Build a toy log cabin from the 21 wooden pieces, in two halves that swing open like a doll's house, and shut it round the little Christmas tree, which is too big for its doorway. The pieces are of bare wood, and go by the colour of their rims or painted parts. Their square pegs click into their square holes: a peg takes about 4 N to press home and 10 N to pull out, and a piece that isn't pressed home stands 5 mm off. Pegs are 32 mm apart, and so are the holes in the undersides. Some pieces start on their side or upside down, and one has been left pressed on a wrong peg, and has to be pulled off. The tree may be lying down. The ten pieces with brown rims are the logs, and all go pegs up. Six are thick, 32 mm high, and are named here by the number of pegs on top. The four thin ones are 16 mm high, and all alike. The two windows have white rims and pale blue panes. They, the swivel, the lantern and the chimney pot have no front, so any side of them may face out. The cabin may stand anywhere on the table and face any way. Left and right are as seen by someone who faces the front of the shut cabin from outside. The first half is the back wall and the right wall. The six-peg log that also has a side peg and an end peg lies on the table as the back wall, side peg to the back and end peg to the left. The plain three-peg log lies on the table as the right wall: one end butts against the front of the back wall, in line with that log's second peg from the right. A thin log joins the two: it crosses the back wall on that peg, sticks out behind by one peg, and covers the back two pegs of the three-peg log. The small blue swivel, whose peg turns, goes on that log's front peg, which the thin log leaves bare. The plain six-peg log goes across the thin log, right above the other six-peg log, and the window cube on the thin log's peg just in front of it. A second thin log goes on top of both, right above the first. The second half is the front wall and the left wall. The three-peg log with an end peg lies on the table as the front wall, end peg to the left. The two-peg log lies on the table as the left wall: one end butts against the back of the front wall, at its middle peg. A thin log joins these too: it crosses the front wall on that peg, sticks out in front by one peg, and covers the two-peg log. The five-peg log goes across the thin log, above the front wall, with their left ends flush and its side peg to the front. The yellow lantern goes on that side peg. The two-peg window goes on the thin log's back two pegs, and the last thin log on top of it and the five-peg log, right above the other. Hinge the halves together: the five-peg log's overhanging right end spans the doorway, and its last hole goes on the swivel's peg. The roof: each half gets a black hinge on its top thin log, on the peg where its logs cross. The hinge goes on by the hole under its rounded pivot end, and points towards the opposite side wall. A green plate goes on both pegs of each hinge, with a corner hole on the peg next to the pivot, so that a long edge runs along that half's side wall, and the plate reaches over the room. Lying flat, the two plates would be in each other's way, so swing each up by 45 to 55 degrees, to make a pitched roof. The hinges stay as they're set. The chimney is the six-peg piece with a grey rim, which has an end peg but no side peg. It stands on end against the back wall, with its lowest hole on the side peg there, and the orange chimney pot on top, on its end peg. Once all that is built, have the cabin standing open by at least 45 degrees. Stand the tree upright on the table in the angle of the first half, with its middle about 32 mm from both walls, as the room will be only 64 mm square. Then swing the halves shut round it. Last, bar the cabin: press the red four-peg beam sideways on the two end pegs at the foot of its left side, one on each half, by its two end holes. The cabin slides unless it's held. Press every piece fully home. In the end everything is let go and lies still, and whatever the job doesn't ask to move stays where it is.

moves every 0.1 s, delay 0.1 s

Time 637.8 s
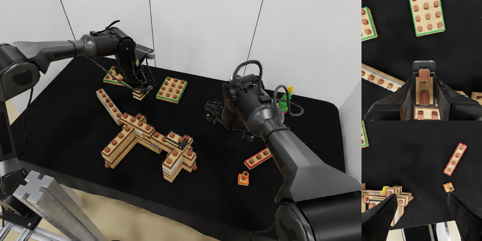C551 R535632352508592537587512452078 L467648402511597523586503449031

R528495486508499498500 L491492466
R533495483509499496500 L489492460500502500490
R524495488507499497500 L492494470
R524496486507499496500 L490498471
R527497482508500495500 L486501468500501499490
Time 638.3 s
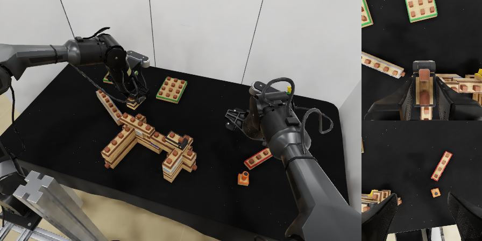C551 R548631345511588545588512454078 L463646388511597522585503447031

R531498478510500493500 L483503462500502499490
R522498485508500495500 L488502473
R521498484507500494500 L493509484
R521498482507500493500 L496515492
R521499480507500492500 L497519494
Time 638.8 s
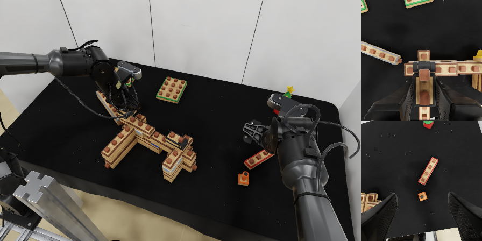C551 R557631338518584552588509454078 L459649379512597522583502445031

R518499482507500492500 L497517495
R512499489506500495500 L498512497
R510499491505501495500 L499507498
R508499492504501495500 L499504498
R508499491504501495500 L499503498
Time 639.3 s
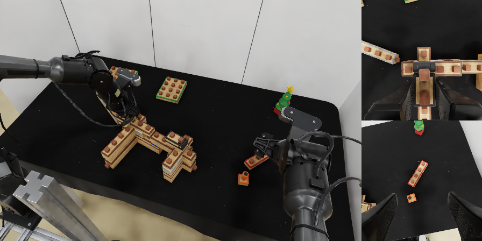C551 R562631332524579556589506454078 L459652379513596523584502445031

R508499492504501495500 L498503498
R508499493503501495500 L498503498
R507499494503501496500 L499503498
R507499493503500496500
R506499494503500496500
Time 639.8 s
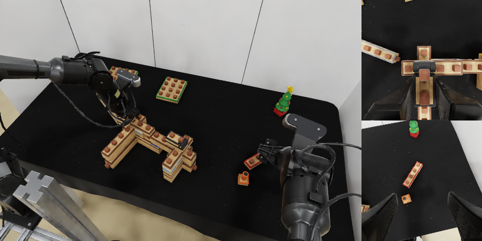C551 R565632329529577557588502453078 L458653378513597523584502445031

R503499497503500497500
R501498500503500499500
R501498500
R501498500
R500498501
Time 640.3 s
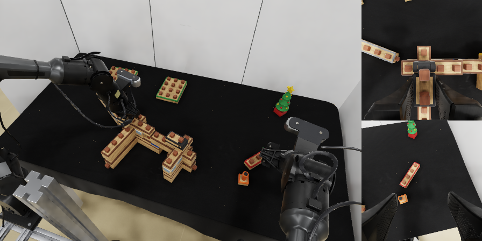C551 R566632328530576558589501454078 L458653378513597523584502445031

hold
hold
hold
hold
hold
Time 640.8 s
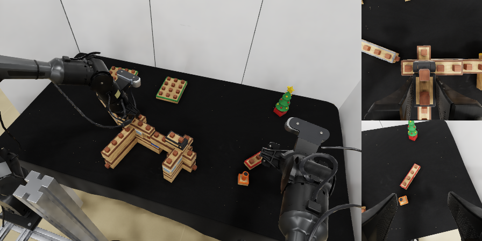C551 R566631328530575559589501454078 L458653378513597523584502445031

L500502500
L501505499498500500490
L501505499
L500504500
L500502500
L500502500
hold
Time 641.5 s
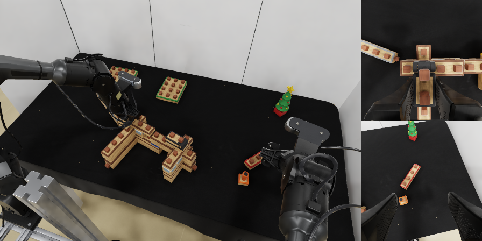C551 R566631328530575559589501454078 L458655378512597522583502445031

hold
hold
hold
hold
L499501500
L499501501
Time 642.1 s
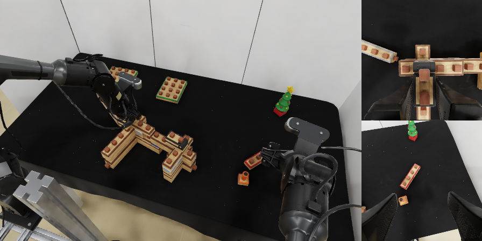C551 R566631328530575559589501454078 L459655377513597521583501445031

L500501501
L500501501
L500501501
L500502500
L500502500
hold
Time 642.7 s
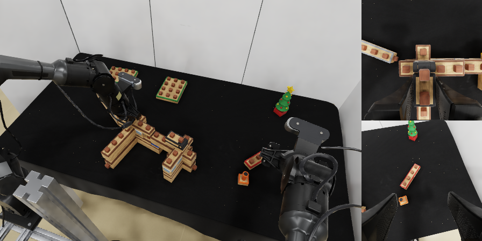C551 R566631328530574559589501453078 L458656378513597521584501445031

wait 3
L500502500
L500503500
L497507498500500501490
L494512496498500503490
L489517492496499506490
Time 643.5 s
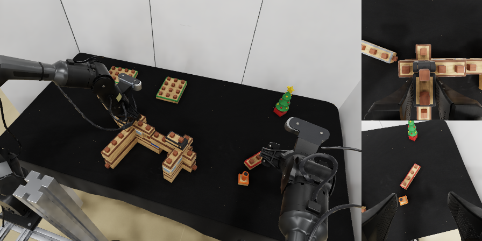C551 R566631328530574559589501453078 L458657378513597521584501445031

L484522489494499508490
L481525486493499510490
L477528483491499512490
L478525484492499511490
L480524485492499511490
L480523485492499511490
L480523485492499511490
L488514491496499507490
L495505498499500503490
L498501500500500501490
L501496502502500499490
L500497502
L500498501
L500498501
L499498501
L499498501
L500498501
L500498501
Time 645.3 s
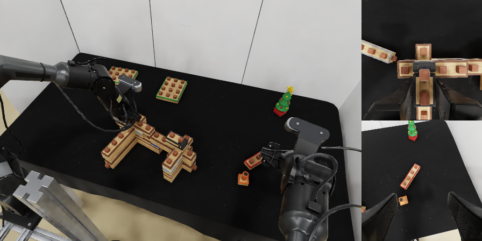C551 R566631328530574559589501453078 L458658378513597521584501445031

hold
hold
hold
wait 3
L500499500500500500518
L500499501500500500518
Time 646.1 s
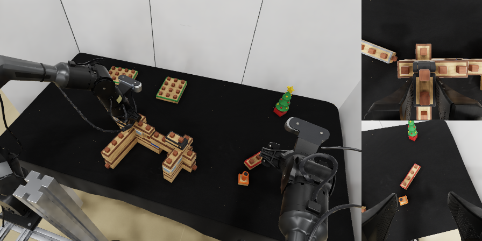C551 R566631328530574559589501453078 L458658378513597522584501445040

L500499501500500500515
hold
hold
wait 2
L499489498
L499478496
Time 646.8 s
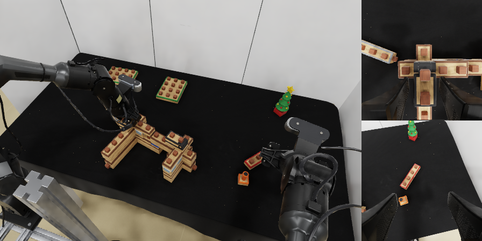C551 R566631328530574559589501453078 L459657378513597522584501445048

L497464502
L496456508500499499500
L498469520500498498500
L499485531500496498500
L501497539500496497500
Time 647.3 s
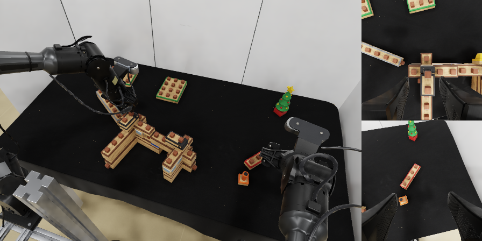C551 R566631328530574559589501453078 L458642387516595526585500448048

L501504527499497499500
L499509528499498499496
L499511533500498498500
L499512540501497497500
L500510531501498497500
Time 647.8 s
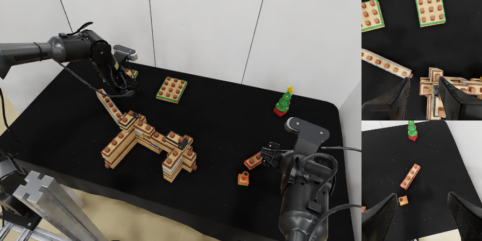C551 R566631328530574559589501453078 L456645401516595527588499452044

L499510531502498497493
L496511534502497497493
L495512540503497497500
L496510531502497498500
L494511530502498498493
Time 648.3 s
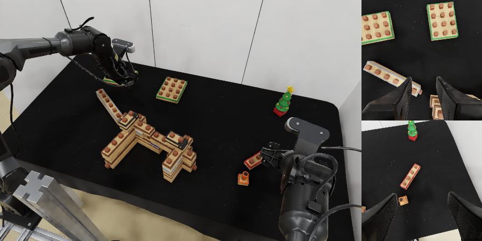C551 R566631328530574559589501453078 L453648414517594531590499456036

L491512533502497498493
L489513539503497497500
L491511530503497498500
L490511529503497498493
L487512532503497498493
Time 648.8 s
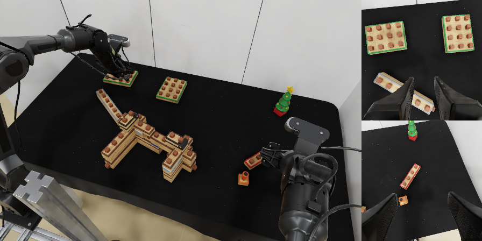C551 R566631328530574559589501453078 L448651425517592535591499459028

L484513537504497498500
L487511528503497498500
L485511527503497499500
L483512529503497499500
L479513534504497498500
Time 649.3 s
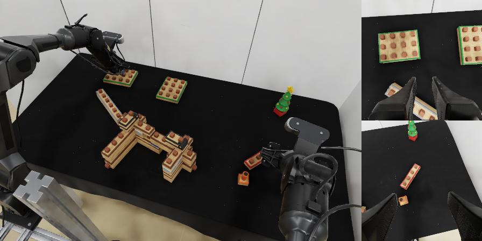C551 R566631328530574559589501453078 L441655437516591539593500463025

L484511526503497498500
L482512525503497499500
L478512527503496499500
L475514531504496499500
L481511524503497499500
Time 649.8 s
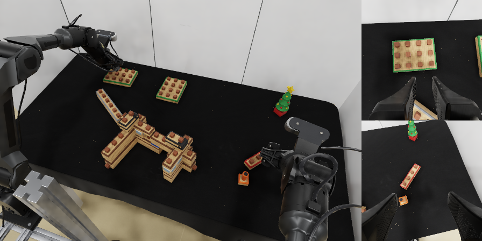C551 R566631328530574559589501453079 L432659448514589543594501467025

L481513523503497499500
L482514523503497499500
L482515523504497499500
L484514520503498499500
L487511516502498499500
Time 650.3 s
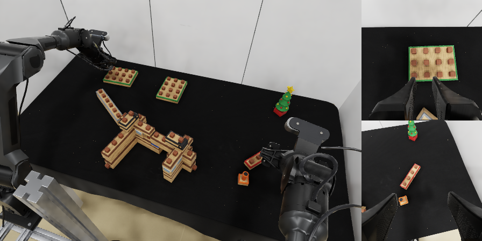C551 R566631328530574559589501453079 L423664456512587547596502471025

L494511513
L499512510
L501512509
L501512508
L501511508
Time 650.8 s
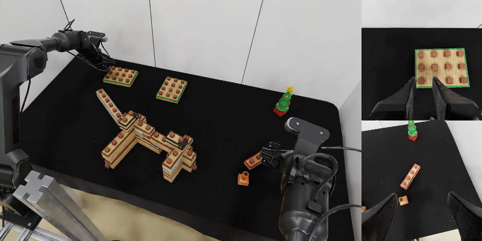C551 R566631328530574559589501453079 L421668460512587547596502471025

L501510508502499499500
L501510507
L500509506
L500506504
L501504504
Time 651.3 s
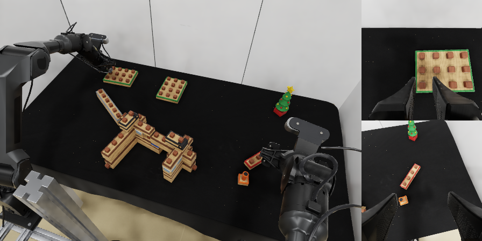C551 R566631328530574559589501453079 L421671461512587548596502472025

L501503503
L501503503
L501504502
L501503502
L500502501
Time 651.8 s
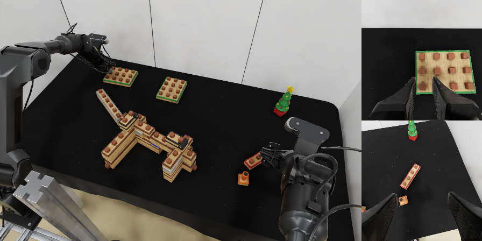C551 R566631328530574559589501453079 L422671462512587549596502472025

hold
hold
hold
hold
L500508504
L500514507
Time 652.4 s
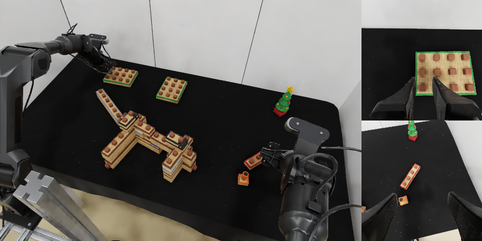C551 R566631328530574559589501453079 L422672462512586549596502472025

L500516509
L500513508
L501509507
L501507506
L502506506
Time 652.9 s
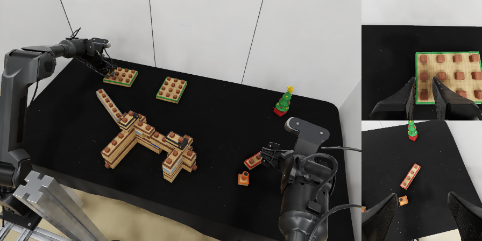C551 R566631328530574559589501453079 L422678465512587548596502472025

L502506505
L502505505
L502504504
L502504504
L502502503
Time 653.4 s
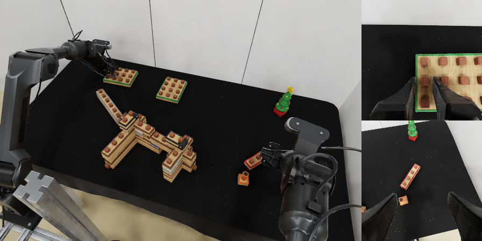C551 R566631328530574559589501453079 L422681467512587549596502473025

L502501502
hold
L502499500
L502498500
L502499500
L501499500500500500475
